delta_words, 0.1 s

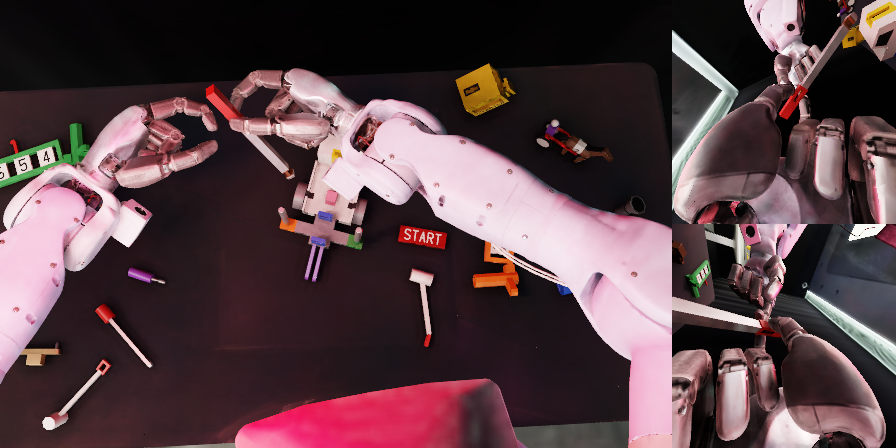R -127 696 286, -97 7 -23, 17 -50 -85, 15, tips -48 -77 196, -45 -99 196, -28 -75 101, -8 -76 93, 11 -84 84. L -158 704 262, 100 8 5, -7 31 95, 20, tips -46 80 194, -45 108 192, -28 79 97, -7 80 91, 12 87 82. Camera 946, 0 98 20, 100 0 0

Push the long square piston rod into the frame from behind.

R right 4 down 1 near 3 tipnear 2 ccw 2 tipright 1 close 15 L right 6 up 8 near 9 tipaway 1 cw 2 tipleft 2 open 3t500501500i500499500m500500500r500500500
